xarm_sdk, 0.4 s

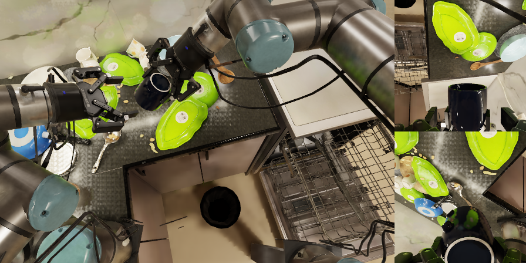R 387 156 320, -30 70 -65, -68 -63 -37, 73. L 349 208 337, 53 -61 -59, 83 50 23, 88. Camera 77 -10 771, 41 10 -91, 11 -99 -6
right.set_servo_cartesian([386.8, 156.0, 319.9, -150.6, 41.6, -26.5])
right.set_gripper_position(705)
left.set_servo_cartesian([349.3, 207.8, 337.1, 158.4, 50.5, 104.0])
left.set_gripper_position(850)

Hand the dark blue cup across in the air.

right.set_servo_cartesian([384.6, 157.8, 324.6, -150.1, 42.1, -26.2])
right.set_gripper_position(312)
left.set_servo_cartesian([349.4, 207.9, 337.0, 158.3, 50.5, 104.0])
